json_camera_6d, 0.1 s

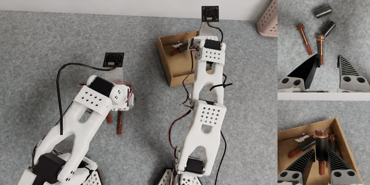R 178 -135 591, 9 -25 96, 100 5 -8, 18. L -37 27 487, 8 22 97, 100 1 -9, 27. Camera 557, 2 -40 -92
{"right": {"position": [0.178, -0.135, 0.591], "rotation": [0.028, -0.966, -0.258, 0.995, 0.051, -0.084], "gripper": 0.018}, "left": {"position": [-0.037, 0.027, 0.487], "rotation": [0.032, -0.975, 0.221, 0.996, 0.013, -0.085], "gripper": 0.027}}

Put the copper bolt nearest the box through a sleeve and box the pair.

{"right": {"position": [0.178, -0.134, 0.591], "rotation": [0.029, -0.966, -0.258, 0.995, 0.052, -0.084], "gripper": 0.000}, "left": {"position": [-0.037, 0.028, 0.500], "rotation": [0.049, -0.942, 0.332, 0.999, 0.040, -0.036], "gripper": 0.028}}
